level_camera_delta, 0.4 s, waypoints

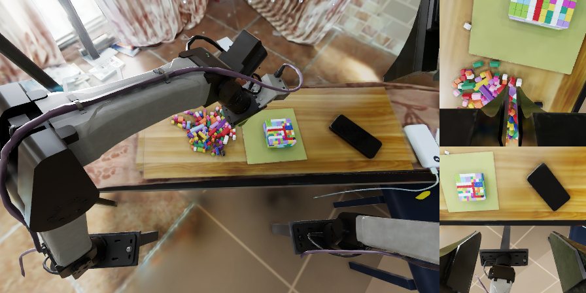R 348 240 238, -2 87 49, 100 0 4, 87. L 75 462 267, 52 84 16, 28 1 -96, 9. Camera 557, 2 93 37, 100 -3 0

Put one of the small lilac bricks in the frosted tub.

R500500500 L422457494496468506491
